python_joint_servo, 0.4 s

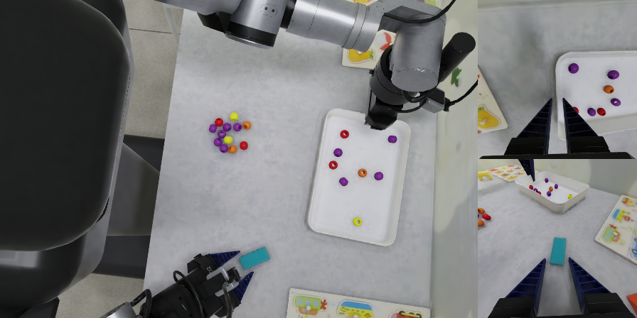R joints 19 -46 34 -115 -21 12 -94, 245 -136 15, 63 53 -58, 64 -77 0, 49. L joints -56 21 -10 -42 35 82 87, 481 203 26, 7 -14 -99, -8 -99 13, 23. Camera 230 -78 923, -2 17 -98, 99 12 0
right.servo_j([0.332, -0.796, 0.601, -2.008, -0.375, 0.212, -1.643])
right.gripper.move(0.049)
left.servo_j([-0.977, 0.373, -0.183, -0.738, 0.608, 1.433, 1.512])
left.gripper.move(0.023)

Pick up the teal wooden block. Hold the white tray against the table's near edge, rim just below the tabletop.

right.servo_j([0.325, -0.790, 0.604, -1.999, -0.374, 0.212, -1.643])
right.gripper.move(0.000)
left.servo_j([-0.988, 0.369, -0.184, -0.706, 0.607, 1.420, 1.521])
left.gripper.move(0.000)
